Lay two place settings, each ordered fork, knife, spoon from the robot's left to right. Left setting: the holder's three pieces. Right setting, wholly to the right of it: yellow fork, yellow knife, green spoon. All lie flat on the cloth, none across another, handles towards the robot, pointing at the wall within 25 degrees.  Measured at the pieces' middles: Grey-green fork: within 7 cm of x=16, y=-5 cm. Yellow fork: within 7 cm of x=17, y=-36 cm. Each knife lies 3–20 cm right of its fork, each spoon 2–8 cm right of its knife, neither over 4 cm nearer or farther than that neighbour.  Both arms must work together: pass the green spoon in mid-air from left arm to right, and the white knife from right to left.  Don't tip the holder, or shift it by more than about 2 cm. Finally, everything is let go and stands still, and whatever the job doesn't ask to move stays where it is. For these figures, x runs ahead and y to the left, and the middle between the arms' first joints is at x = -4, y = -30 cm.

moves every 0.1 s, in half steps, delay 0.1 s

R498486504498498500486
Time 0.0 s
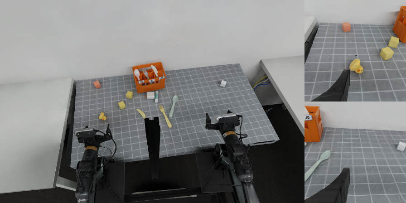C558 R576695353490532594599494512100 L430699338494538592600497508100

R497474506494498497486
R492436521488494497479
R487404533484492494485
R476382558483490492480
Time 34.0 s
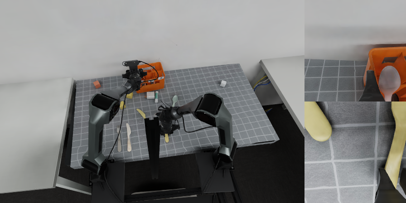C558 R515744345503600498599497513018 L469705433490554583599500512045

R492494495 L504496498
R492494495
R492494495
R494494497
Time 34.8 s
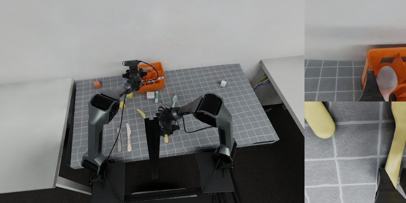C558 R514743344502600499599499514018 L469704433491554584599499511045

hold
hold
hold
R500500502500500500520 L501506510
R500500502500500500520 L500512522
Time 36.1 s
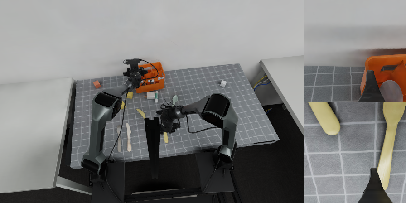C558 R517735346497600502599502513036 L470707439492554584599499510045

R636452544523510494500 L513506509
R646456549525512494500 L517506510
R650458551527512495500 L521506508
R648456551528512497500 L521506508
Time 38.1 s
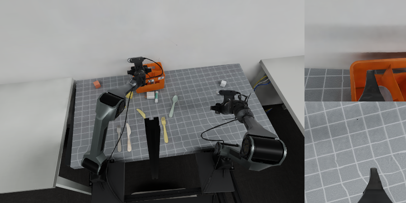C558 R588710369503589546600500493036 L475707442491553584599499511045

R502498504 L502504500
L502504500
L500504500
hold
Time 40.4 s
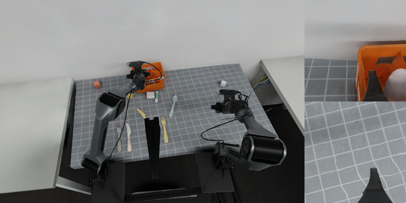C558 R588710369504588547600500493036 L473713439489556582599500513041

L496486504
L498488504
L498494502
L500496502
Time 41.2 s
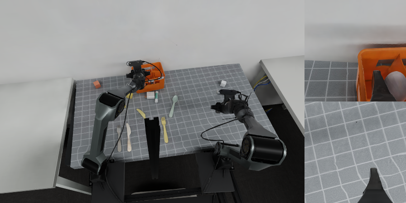C558 R588710369504588547600500493036 L473711439489555583599500513030

L500498502500498498470
L500498502500498498470
hold
hold
hold
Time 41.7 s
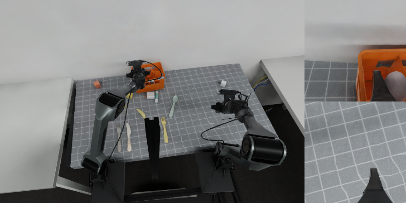C558 R588710369504588547600500493036 L473711439489554583599499514030

hold
L498494498502500500490
L496488498
L492464495506500501490
L488442495508502499490
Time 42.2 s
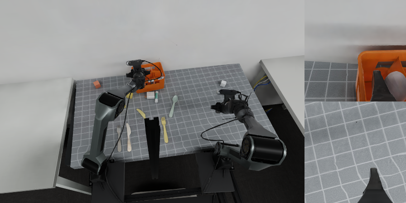C558 R588710369504588547600500493036 L473709439489554584599498514030

L485412492514502497490
L485394490518502498490
L487380485522502496490
L488374479524502496490
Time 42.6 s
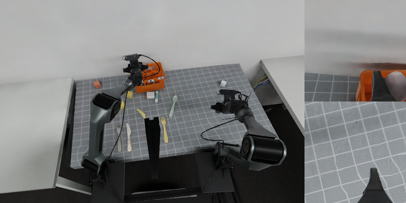C558 R588710369504588547600500493036 L470691439490545589599494514030

L489374467521502494490
L490376459517502496490
L496406437496504496490
L504438418478506498490
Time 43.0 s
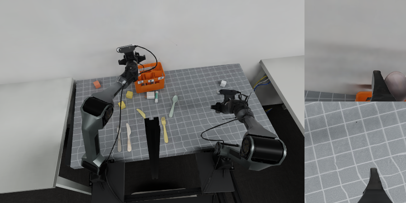C558 R588710369504588547600500493036 L467668434491534593599489513030

L515502395454510497490
L520550383440512500490
L520598381434512499490
L520628383434512501490
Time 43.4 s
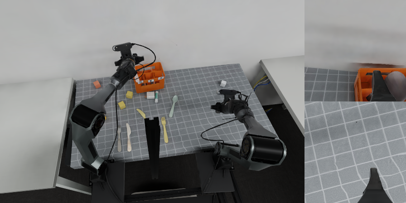C558 R588710369504588547600500493036 L468669416494559580599492513030

L522642386436512500490
L521642388438510500490
L519640387440510498490
L517638387440510498490
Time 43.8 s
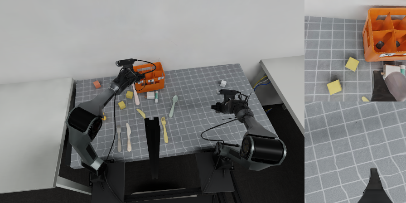C558 R588710369504588547600500493036 L470692397497584554599495512030

L517638387440510498490
L517638387440510498490
L516644385438510500490
L514648383436510500490
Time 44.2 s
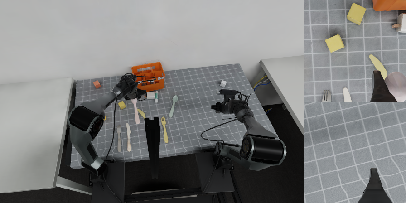C558 R588710369504588547600500493036 L471712379500597524600498509030

L513642391442508500490
L510634399448508501490
L507614426462506500490
L507596450476504500490
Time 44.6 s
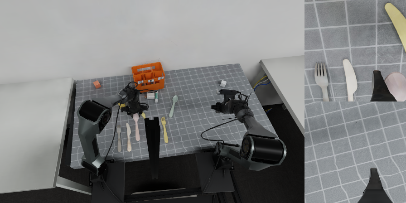C558 R588710369504588547600500493036 L472733363500600494600500506030

L507572475488502499490
L503556486
L503538490
L501528490
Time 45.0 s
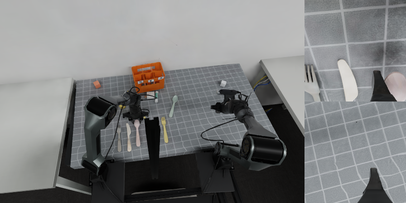C558 R588710369504588547600500493036 L473741361501599489600500505030

L499520490
L499518490
L499516490
L499516490
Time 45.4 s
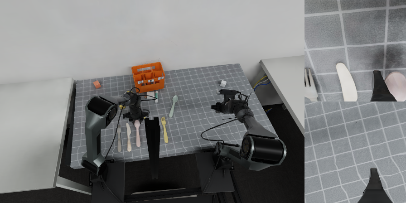C558 R588710369504588547600500493036 L473741361501599489600499505030

L499516490
L499516490
L499512490
L501506494
L502502496
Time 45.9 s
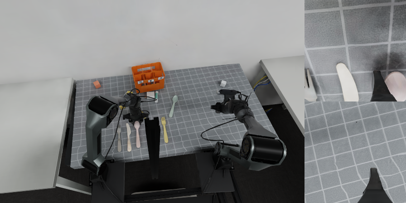C558 R588710369504588547600500493036 L473743360501599489600500505030

L502502498
hold
hold
hold
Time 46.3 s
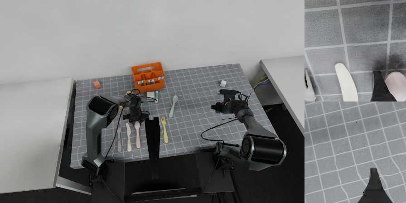C558 R588710369504588547600500493036 L473743360501599489600500505030

hold
L498500500500500500518
L500500500500500500518
L500500500500500500514
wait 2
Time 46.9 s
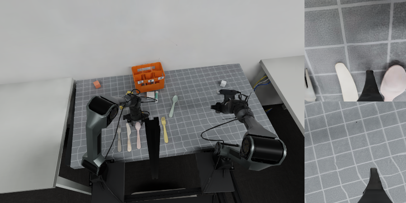C558 R588710369504588547600500493036 L473743360501599488600500505047

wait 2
L500490500
L500482500
L516466506504502500500
L531450511508506499500
L566442525514512497500
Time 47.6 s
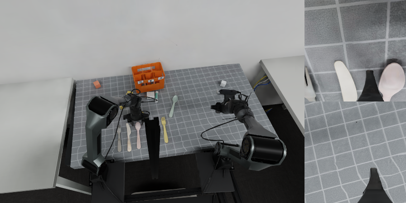C558 R588710369504588547600500493036 L475741360501599489600499503047

L595442538521518496500
L620448546525522494496
L632456550527524495500
L636464548526524497500
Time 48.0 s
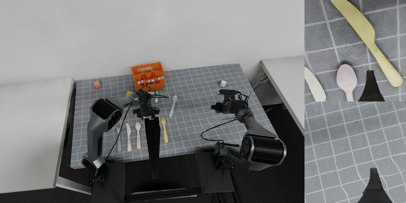C558 R588710369504588547600500493036 L495733366505600502599495491044

L636468548528524497500
L626470545526524497500
L614470544524522498500
L581476534518514500500
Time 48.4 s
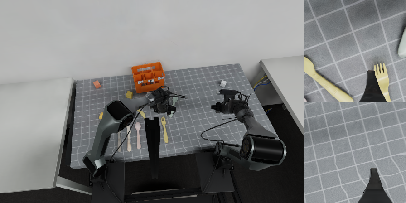C558 R588710369504588547600500493036 L518730373510598515597494475044

L552480525514508501500
L522486516508504501500
L507488513
L501490510
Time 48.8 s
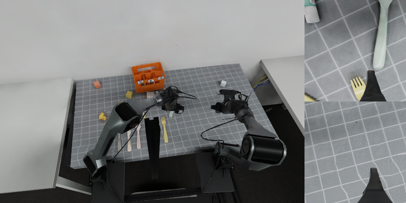C558 R588710369504588547600500493036 L524729375510598518596495471044

L499490510
L499490508
L499490508
L499492508
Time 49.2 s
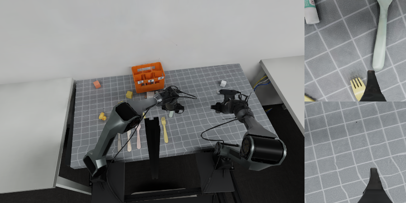C558 R588710369504588547600500493036 L524728376510598518596496471044

L497494506
L498496502
hold
hold
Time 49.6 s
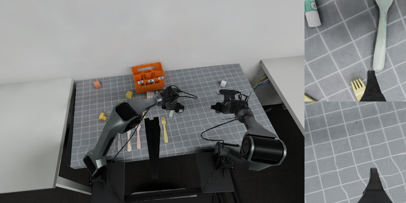C558 R588710369504588547600500493036 L524728376509598519596496471044

L500506502
L502514504
L503538506
L507560511
L509574515
L509578515
L507564513
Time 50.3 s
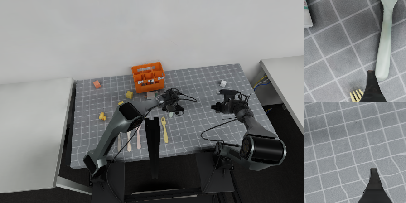C558 R588710369504588547600500493036 L525738377509598519595497470044

L505550513
L505530511
L505518509
L505508509
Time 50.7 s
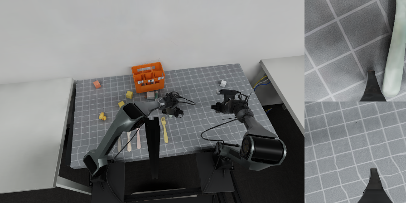C558 R588710369504588547600500493036 L525745378508598518595497470044

L505506507
L503506506
L503506506
L503506506
L504506504
L502506504500500500460
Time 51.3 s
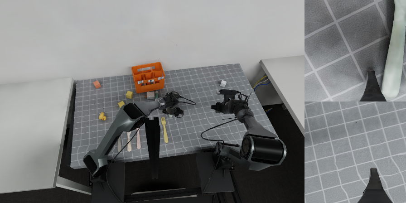C558 R588710369504588547600500493036 L526745379509598519595497470044

L500506502500500500460
L500506498500500500472
L500506496500500502480
L498506496500500502480
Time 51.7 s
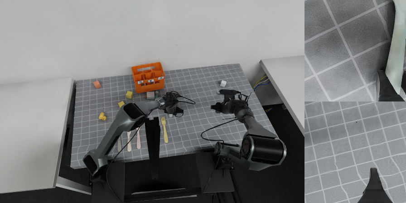C558 R588710369504588547600500493036 L526745380510598520596496471020

L498504496500502502480
L498504496
L498504496
L498504496
L498504496
